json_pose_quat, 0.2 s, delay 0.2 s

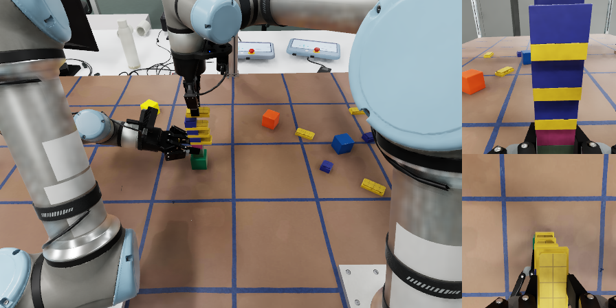R 456 100 227, 0 0 -100, -100 -1 0, 31. L 460 110 80, 1 -96 -26, -100 -1 -1, 32. Camera -138 6 668, 69 0 -72, -1 -100 -1
{"right": {"position": [0.456, 0.100, 0.227], "rotation": [0.002, 0.712, -0.702, -0.001], "gripper": 0.031}, "left": {"position": [0.460, 0.110, 0.080], "rotation": [0.425, 0.563, -0.561, 0.433], "gripper": 0.032}}

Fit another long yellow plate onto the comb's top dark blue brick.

{"right": {"position": [0.460, 0.110, 0.225], "rotation": [-0.001, 0.710, -0.705, 0.002], "gripper": 0.000}, "left": {"position": [0.460, 0.110, 0.081], "rotation": [0.425, 0.563, -0.560, 0.434], "gripper": 0.000}}
